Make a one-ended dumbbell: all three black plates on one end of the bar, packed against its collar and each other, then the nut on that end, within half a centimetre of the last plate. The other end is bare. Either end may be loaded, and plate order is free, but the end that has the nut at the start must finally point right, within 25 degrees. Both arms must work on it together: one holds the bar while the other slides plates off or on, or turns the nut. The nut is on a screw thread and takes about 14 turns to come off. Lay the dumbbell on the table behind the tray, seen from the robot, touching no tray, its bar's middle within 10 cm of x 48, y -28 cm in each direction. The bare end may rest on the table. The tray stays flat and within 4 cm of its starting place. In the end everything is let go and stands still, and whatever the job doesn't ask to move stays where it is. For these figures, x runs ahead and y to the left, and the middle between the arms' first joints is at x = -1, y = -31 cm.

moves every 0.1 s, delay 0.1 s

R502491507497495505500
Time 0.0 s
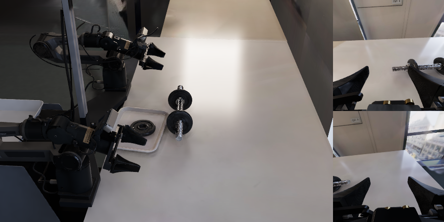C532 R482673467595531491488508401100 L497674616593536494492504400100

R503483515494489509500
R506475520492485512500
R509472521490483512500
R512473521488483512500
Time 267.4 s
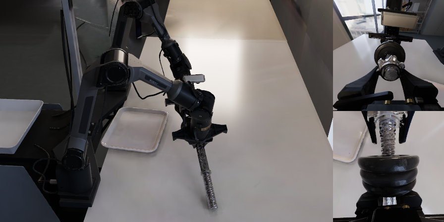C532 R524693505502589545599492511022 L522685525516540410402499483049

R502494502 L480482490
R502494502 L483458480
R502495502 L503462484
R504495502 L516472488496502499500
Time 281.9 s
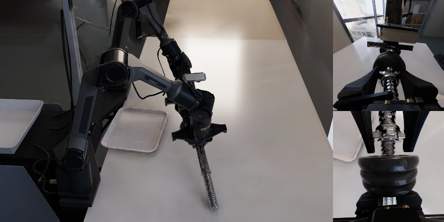C532 R524693505502589545599491513022 L522682519514539409401499484049

R502494502 L496520509
R502494502 L484508503500497501500
R502494502 L482483491
R502494502 L486460481
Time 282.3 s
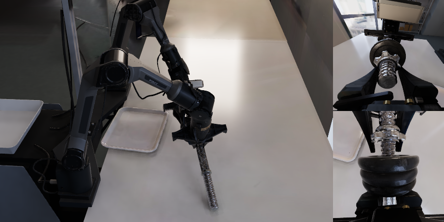C532 R524693505502589545599491513022 L520687521516541410402499481049

R503494502 L504463485
R505495502501503499490 L516472490496502499500
R506494501501503498490 L516503503498503499500
R506494501501503498490 L513526513
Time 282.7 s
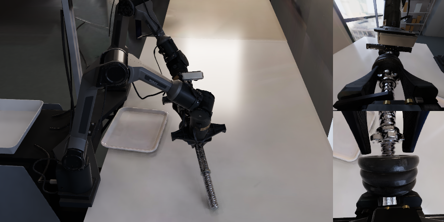C532 R523693505501589545599492513022 L522677517517539410402500482049

R505494502 L511541519
R503494502 L508532515
R502494502 L496520509
R502494502 L486508502499497501500
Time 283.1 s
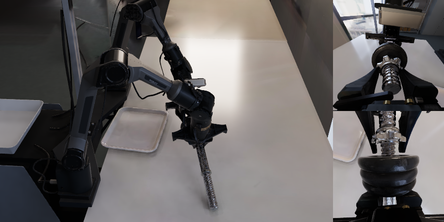C532 R524693505502589545599492512022 L523686520514540410401500484049

R502494503 L485504500499497501500
R502494503 L493484493
R502494502 L504466489
R503494502 L504469489
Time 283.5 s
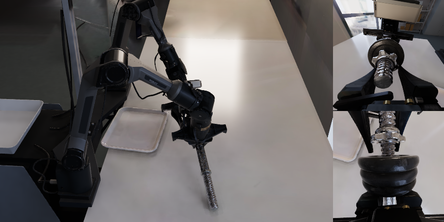C532 R523693505502589545599492513022 L521686520518542411402498479049

R504494502 L501477491497502499500
R504494502 L499492496
R504494502 L498499498
R504494502 L499499498
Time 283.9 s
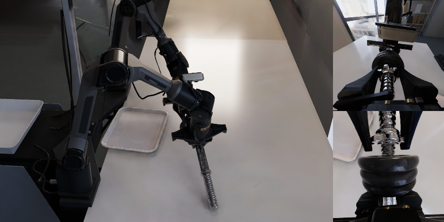C532 R523693505501589545599492513022 L521680518518540410402498480049

R504494502 L499499498
R504494502 L499499498
R504494502
R504494502
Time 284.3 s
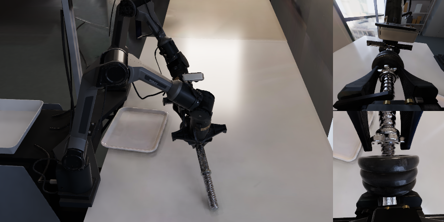C532 R523693505501589545599492513022 L521679518517540410402499481049

R504494502
R504494502
R504494502
R504494503
R504494503
R504494502
R504494502
R504494502
R504494503 L504498499
R504494502 L510494497
R504494502 L511509504
R504494503 L512526513
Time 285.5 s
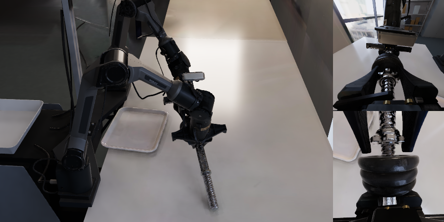C532 R523693505501589545599492513022 L521678516515538409401498483049

R504494503 L513539520
R504494503 L500530516502497500500
R504494502 L487516509501496500500
R504494502 L486486496501496500500
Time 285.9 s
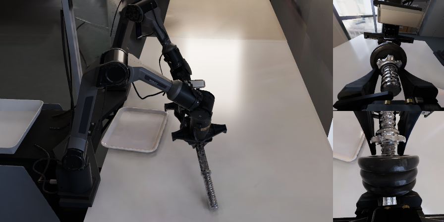C532 R523693505502589545599492513022 L520688520514539409401497484049

R503494503 L489461486501497499500
R504494502 L505462489
R506495502502502498490 L517469492497501497500
R507495502502503498490 L516498503498502497500
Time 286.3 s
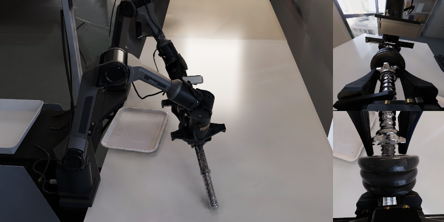C532 R523693505500589545599492515022 L521679516516539410402498482049

R507495502501503498490 L514523514
R505495503 L514537521
R503495503 L500530516502497500500
R503495503 L486517509502497500500
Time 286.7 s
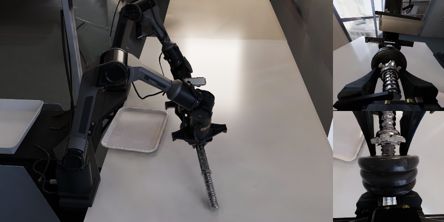C532 R524693505502589545599491513022 L522686519513538409401498485049

R503495503 L486487496501497500500
R503495503 L489462486501497499500
R504495503 L505463489
R505495503 L517469492497501497500
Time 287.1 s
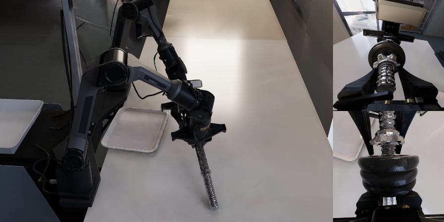C532 R523693505500589545599492515022 L520682518518541411402496479049

R507495502502503498490 L516497503498502497500
R506495502502503498490 L514522514
R504495503 L513536520
R503495503 L500529515502497500500
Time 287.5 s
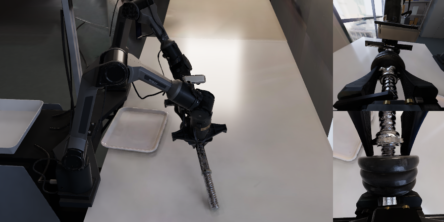C532 R524693505502589545599491513022 L522683517514538408401498485049

R503495503 L486517508502497500500
R502495504 L486488496501497500500
R502495503 L489463486
R503495503 L505464489
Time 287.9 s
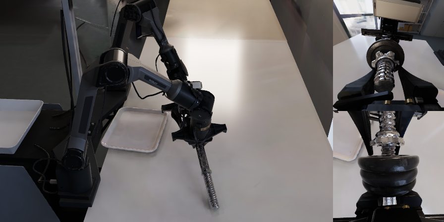C532 R523693505501589545599491515022 L520687519517542411402496480049

R505496503 L516470493498501497500
R506496502501503499490 L516497503498502497500
R505496503501502499490 L514521513
R504496504 L512534519
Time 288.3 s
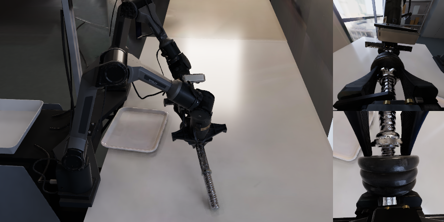C532 R524693505502589545599491513022 L522681516514537408401498484049

R503495504 L499528515502497500500
R503494504 L487517508502496500500
R503494504 L486488496502496500500
R503494504 L490463486501497499500
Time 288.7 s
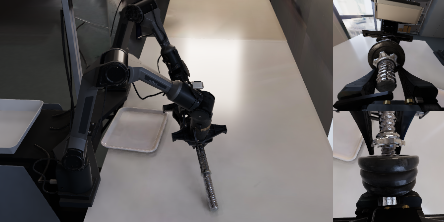C532 R523693505501589545599492513022 L520688519515540409402497482049

R504494504 L505464489
R506494503502502498490 L516471493498501497500
R507494503502503498490 L516499504499502497500
R506494503502503498490 L514522514
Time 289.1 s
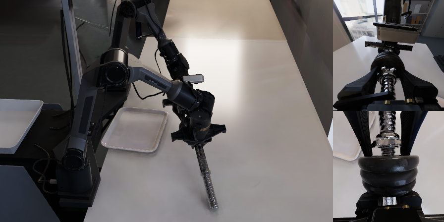C532 R523693505501589545599492514022 L521679515515538409401498483049

R504494504 L513535519
R503494505 L500528514502497500500
R503494505 L487517508502497501500
R502494505 L486489497501496500500
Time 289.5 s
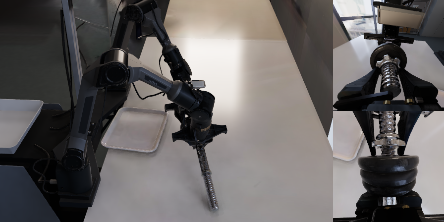C532 R524693505502589545599491513022 L521688519514539409401498484049

R502494504 L490464487501497500500
R503494504 L504465489
R505494504 L516471493498501498500
R506495503501503498490 L515497503498502497500
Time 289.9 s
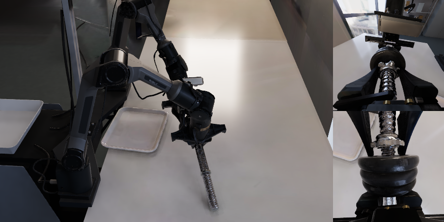C532 R523693505501589545599492514022 L521682516517541410402497480049

R505495504501502499490 L513520513
R504494505 L512533518
R503494505 L500528514501497500500
R503494505 L489517508502497500500
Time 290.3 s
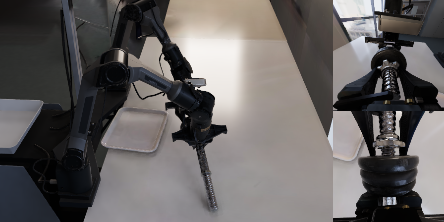C532 R524693504502589545599492512022 L522686518514538409401498484049

R502493505 L489508505502497500500
R502494505 L498486498501497500500
R503494504 L504467492
R504494504 L505470493
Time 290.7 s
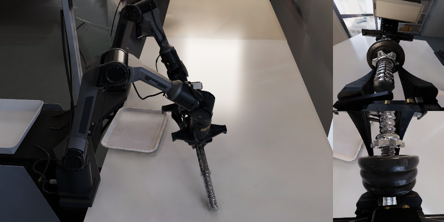C532 R523693505501589545599492513022 L520687518515540410402496482049

R505494504 L503476494499500497500
R505494504502501498490 L500490498
R505494503502501498490 L500497501
R505494503502501498490 L500498501
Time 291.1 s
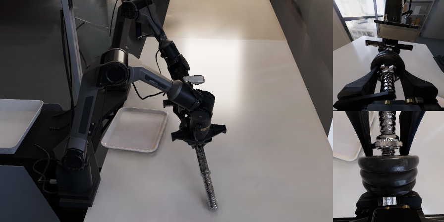C532 R523693505501589545599493514022 L521681516516538409402497481049

R505494503502501498490 L500498501
R505494503502502498490 L501498501
R505494503502502498490
R505494503502502498490
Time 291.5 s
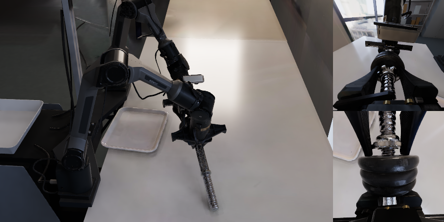C532 R523693505501589545599492514022 L521680516516539409402498481049

R505494503502502498490
R505494503502502498490
R505494503501502498490
R505494503501502498490 L505497500
R505494503502502498490 L509494499
R505494503502502498490 L510508505
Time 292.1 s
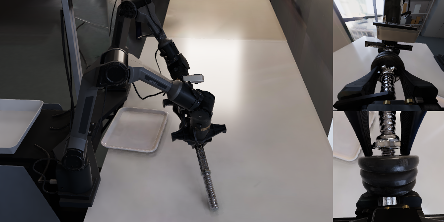C532 R523693505501589545599492514022 L521680516516539409402499482049

R505494503501502498490 L511524512
R504494503 L511534517
R503494503 L498529513500498502500
R503494503 L485517506500497502500
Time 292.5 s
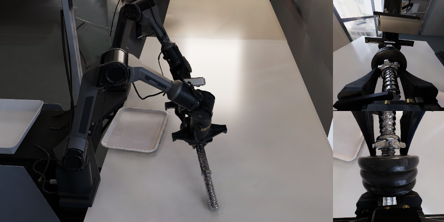C532 R524693505502589545599492513022 L522686519515539409401500484049

R503494504 L485488494499497502500
R503494504 L488464484
R503494503 L502465486
R505494503502502498490 L513472489496503499500
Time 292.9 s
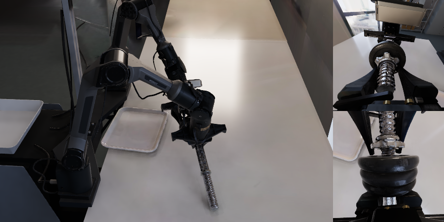C532 R523693505500589545599492515022 L521682518519542411403498478049

R506495502502503498490 L513500500497503499500
R506495502501502498490 L511525511
R504494503 L511537516
R503494503 L497529511
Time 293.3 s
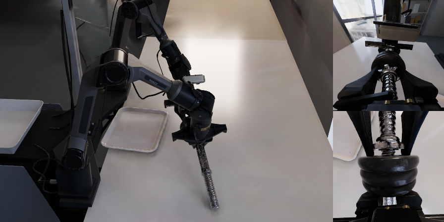C532 R524693505502589545599491513022 L523683517515539409401500484049

R503494503 L484517505500498502500
R502494504 L485490494500498502500
R502494504 L488465484
R503494503 L502467487
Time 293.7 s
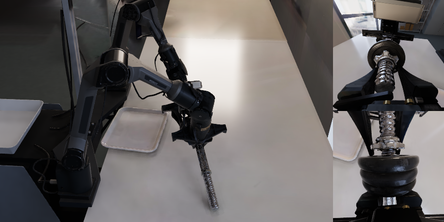C532 R523693505501589545599492515022 L520686519519543412402498479049

R505494503502502498490 L513474491496502499500
R506494502502503498490 L513502502497503500500
R506494503502503498490 L511524511
R504494503502502499490 L510536516
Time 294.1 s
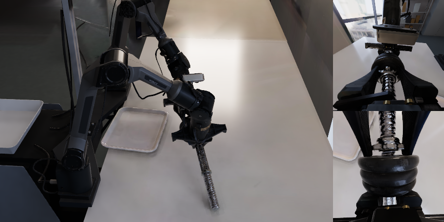C532 R524693505502589545599491514022 L522681516515539409401500483049

R503494503 L497528511
R503494503 L485517505500497502500
R502494504 L485490494499497502500
R503494504 L488465484
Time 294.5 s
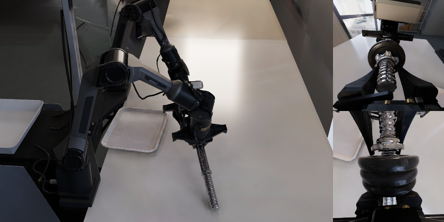C532 R523693505501589545599492514022 L520688519516541410402499482049

R503494503 L503466487
R506494503502503498490 L513473490496502499500
R507494503501503498490 L513501502497503499500
R506495503501503498490 L511524511
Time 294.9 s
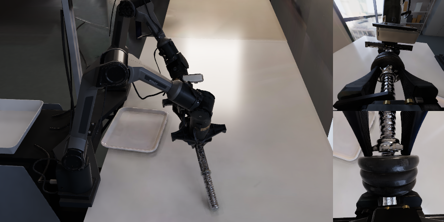C532 R523693505501589545599492514022 L521679516517540410402500482049

R504494504 L511536516
R503494504 L498528511
R503494504 L485516505500497502500
R503494504 L484488494499497502500
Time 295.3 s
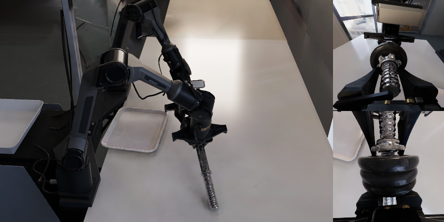C532 R524693505502589545599492512022 L521688519515540410401500483049

R502494504 L488465484
R503494504 L503466487
R505495503 L513471490496502499500
R506496503502502498490 L512498500497503499500
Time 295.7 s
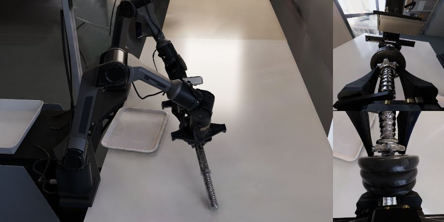C532 R523693505501589545599492514022 L521680516518541411402500480049

R505495503502502499490 L511522510
R503495504 L510534515
R503495504 L498528511
R503494504 L485517505499498502500
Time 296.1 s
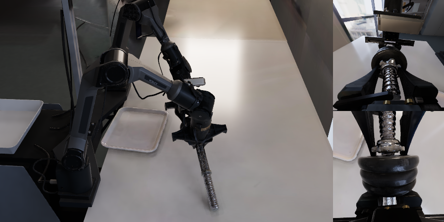C532 R524693505502589545599492513022 L522686518515540410401500484049

R503494504 L485489494499498502500
R503494504 L488466485
R503494504 L503466487
R505494503502502498490 L514472490496502499500
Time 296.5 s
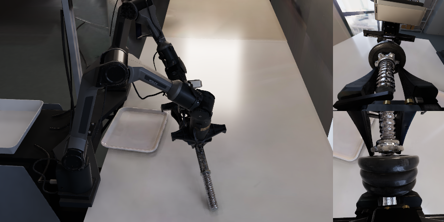C532 R523693505500589545599493514022 L520683517519542411402498479049

R507495503501502497490 L513499501497503499500
R506495503501502498490 L511522511
R504494504 L510535516
R503494504 L498528511
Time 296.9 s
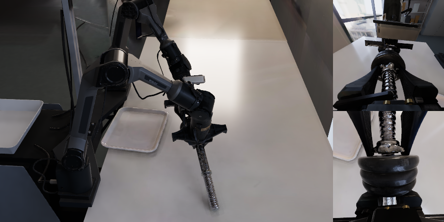C532 R524693505502589545599491513022 L522682517515540409401500484049

R503494504 L487516505499497502500
R503494504 L488507502499497502500
R503494505 L496486495498498501500
R503494504 L504467490
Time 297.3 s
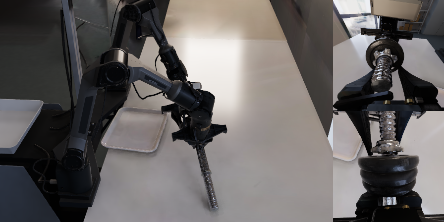C532 R524693505502589545599492513022 L519688519516541410402499482049

R503494504 L504469490
R504494504 L501476491497501500500
R504495504 L499490495
R504494504 L498498498
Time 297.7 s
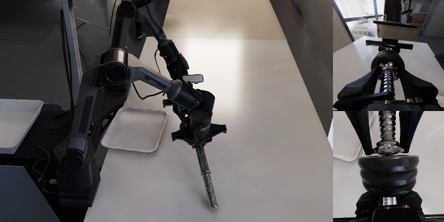C532 R523693505501589545599492513022 L521680517517540410402499481049

R504494504 L498499498
R504494504 L499499498
R505494504 L499499498
R505494504 L499499498
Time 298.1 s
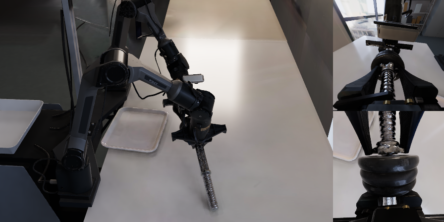C532 R523693505501589545599492513022 L521680517517540410402498481049

R504494504 L499500499
R505494504
R505494504
R504494504
R505494504
R505494504 L504498498
R504494504 L509495497
R504494504 L510510503
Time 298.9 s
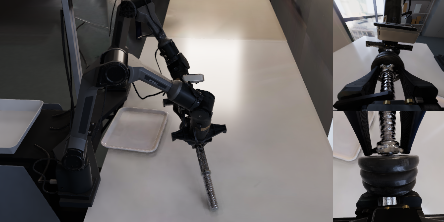C532 R523693505501589545599492513022 L521679515516539409402499482049

R505494504 L512527512
R504494504 L512537517
R503493505 L500532514502497501500
R503492506503500498490 L487522509502496502500
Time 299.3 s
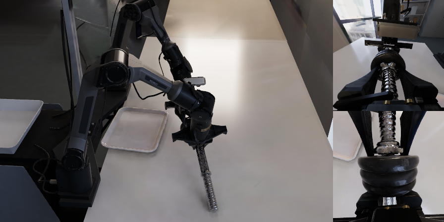C532 R524694504502590544599492512022 L522685517514538408401499485049

R503492506503500498490 L487493498502496501500
R503492505 L489469487501497501500
R505492505502502498490 L502471490
R506493504502503498490 L514478495
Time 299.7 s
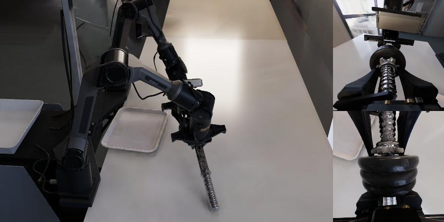C532 R523693505500589545598492516022 L520681516518540410402498479049

R507493504502504498490 L514504505
R506493505502503498490 L514524513
R504493505502501498490 L512535518
R503493505502501499490 L500530514502497501500
